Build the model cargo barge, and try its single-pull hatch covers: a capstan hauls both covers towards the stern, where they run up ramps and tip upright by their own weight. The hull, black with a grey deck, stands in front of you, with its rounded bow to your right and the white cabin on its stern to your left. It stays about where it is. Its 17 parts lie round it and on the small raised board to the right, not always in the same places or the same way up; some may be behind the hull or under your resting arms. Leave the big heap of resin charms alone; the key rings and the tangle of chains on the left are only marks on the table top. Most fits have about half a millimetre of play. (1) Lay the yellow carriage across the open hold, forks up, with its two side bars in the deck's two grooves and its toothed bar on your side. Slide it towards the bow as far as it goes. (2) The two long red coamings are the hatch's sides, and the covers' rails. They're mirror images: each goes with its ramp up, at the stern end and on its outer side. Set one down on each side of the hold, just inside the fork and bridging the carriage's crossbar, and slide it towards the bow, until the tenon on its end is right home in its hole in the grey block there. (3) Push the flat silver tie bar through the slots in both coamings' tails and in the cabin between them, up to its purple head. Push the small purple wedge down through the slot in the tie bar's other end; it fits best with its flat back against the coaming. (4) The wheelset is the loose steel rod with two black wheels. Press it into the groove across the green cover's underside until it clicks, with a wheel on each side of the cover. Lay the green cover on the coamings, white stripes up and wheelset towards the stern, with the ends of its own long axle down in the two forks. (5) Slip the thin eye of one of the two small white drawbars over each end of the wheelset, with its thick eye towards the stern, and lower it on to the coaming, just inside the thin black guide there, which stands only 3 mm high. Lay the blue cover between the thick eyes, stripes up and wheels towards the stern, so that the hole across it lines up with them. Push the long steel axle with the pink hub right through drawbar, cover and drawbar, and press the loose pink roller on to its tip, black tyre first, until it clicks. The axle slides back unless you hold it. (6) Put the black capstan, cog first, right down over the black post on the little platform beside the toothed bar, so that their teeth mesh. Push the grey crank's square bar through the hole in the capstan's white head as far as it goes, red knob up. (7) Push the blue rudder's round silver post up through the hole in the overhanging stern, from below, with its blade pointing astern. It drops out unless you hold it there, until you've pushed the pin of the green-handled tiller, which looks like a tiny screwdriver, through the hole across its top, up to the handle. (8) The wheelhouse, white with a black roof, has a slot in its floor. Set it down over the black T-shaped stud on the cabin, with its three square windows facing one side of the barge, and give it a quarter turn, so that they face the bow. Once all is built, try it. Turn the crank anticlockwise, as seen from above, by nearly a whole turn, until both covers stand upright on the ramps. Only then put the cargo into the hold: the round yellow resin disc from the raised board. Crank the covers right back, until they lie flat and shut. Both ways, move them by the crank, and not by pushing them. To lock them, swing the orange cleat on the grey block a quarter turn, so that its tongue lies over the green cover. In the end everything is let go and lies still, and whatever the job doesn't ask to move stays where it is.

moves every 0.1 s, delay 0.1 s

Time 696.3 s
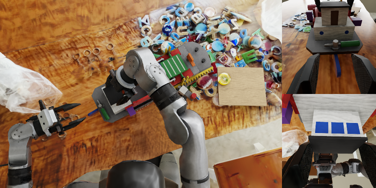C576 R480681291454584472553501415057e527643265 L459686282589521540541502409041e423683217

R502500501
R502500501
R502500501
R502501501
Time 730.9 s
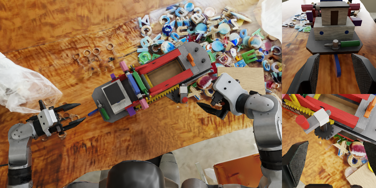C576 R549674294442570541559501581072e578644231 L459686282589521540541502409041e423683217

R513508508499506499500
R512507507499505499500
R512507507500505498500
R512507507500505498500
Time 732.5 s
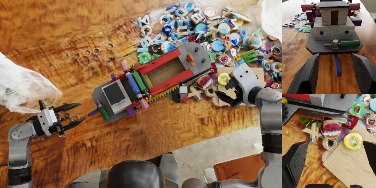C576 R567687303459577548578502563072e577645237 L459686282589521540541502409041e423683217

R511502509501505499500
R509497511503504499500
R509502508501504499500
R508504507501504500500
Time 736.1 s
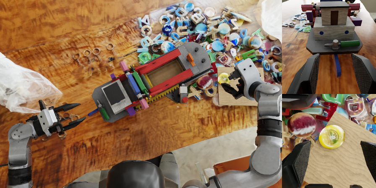C576 R576699311469580552586500551065e576650245 L459686282589521540541502409041e423683217

R497505501
R498504501
R498505502
R498506502
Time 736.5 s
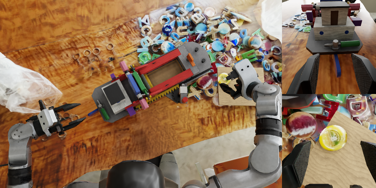C576 R575701311469580552586500552065e575651246 L459686282589521540541502409041e423683217

R498505503
R499503502
R499503502
R499503502
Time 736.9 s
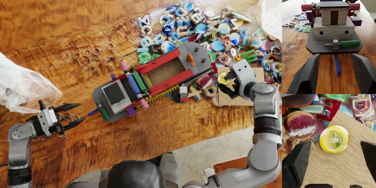C576 R575703312469580551586500552065e575652246 L459686282589521540541502409041e423683217

R499503502
R499503503
R499503503
R499503503
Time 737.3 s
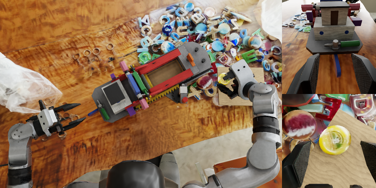C576 R574705312469580551585500552065e575652247 L459686282589521540541502409041e423683217

R499503502
R500501502
R499501502
R499501502
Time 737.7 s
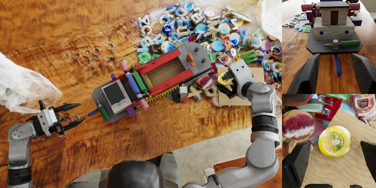C576 R574706313469580551586500552065e575653248 L459686282589521540541502409041e423683217

hold
hold
hold
hold
R500499501500500500460
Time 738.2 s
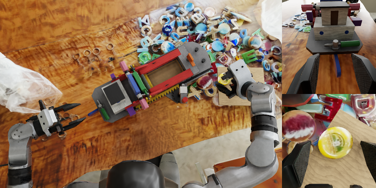C576 R574706313469580552586500552065e575653248 L459686282589521540541502409041e423683217

R500500500500500500460
R500500500500500500460
R501500499500500500460
R500500499500500500460
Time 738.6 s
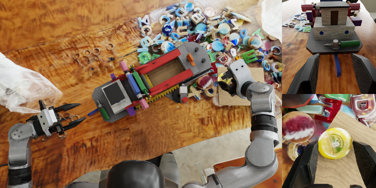C576 R574706313469580552586500552044e575653248 L459686282589521540541502409041e423683217

R500500499500500500460
hold
hold
hold
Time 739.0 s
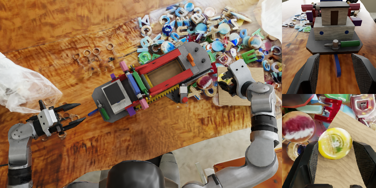C576 R574706313469579552586500552044e575653248 L459686282589521540541502409041e423683217

hold
hold
R500495500
R500490500
R501485500
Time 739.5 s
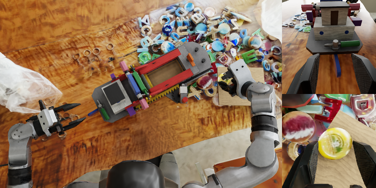C576 R574705313468579552586500552044e575652248 L459686282589521540541502409041e423683217

R502484500
R502484500
R503489499
R502495499
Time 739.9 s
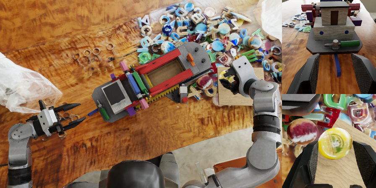C576 R573699313468579552586500552044e575651247 L459686282589521540541502409041e423683217

R502499499
hold
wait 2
R500494500
R498488499500501499490
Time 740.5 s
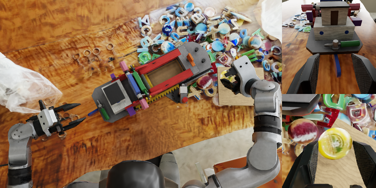C576 R574699313469579553586500551044e574650247 L459686282589521540541502409041e423683217

R498490498
R496492497
R495491498499502499490
R493487498
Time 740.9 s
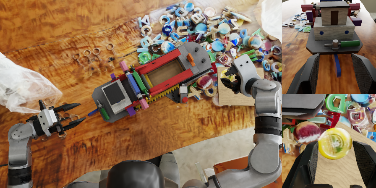C576 R572694313469579553586500550044e574648246 L459686282589521540541502409041e423683217

R492487497500502499490
R491487497
R490486498500502499490
R492491499
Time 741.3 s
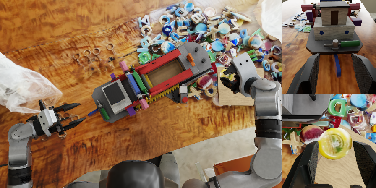C576 R570689312472579554588498548044e574646244 L459686282589521540541502409041e423683217

R491492499499501499490
R489491499499501499490
R487489499
R485489498499501499490
